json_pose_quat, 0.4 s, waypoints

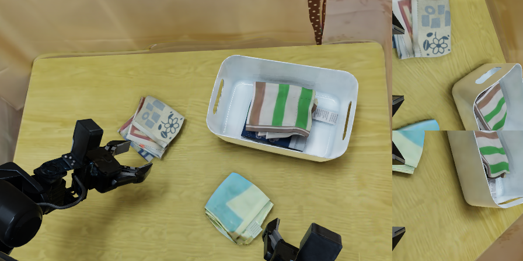R 234 -178 114, 60 9 -80, -7 -98 -16, 77. L 259 193 121, 58 -33 -74, -34 -93 15, 77. Camera 218 -135 860, 18 29 -94, 38 -90 -20
{"right": {"position": [0.234, -0.178, 0.114], "rotation": [0.065, -0.946, 0.058, -0.312], "gripper": 0.077}, "left": {"position": [0.259, 0.193, 0.121], "rotation": [0.130, 0.924, -0.136, 0.333], "gripper": 0.077}}

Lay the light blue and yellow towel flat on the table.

{"right": {"position": [0.232, -0.158, 0.104], "rotation": [0.075, -0.956, 0.109, -0.262], "gripper": 0.066}, "left": {"position": [0.264, 0.131, 0.109], "rotation": [0.169, 0.932, -0.139, 0.289], "gripper": 0.066}}
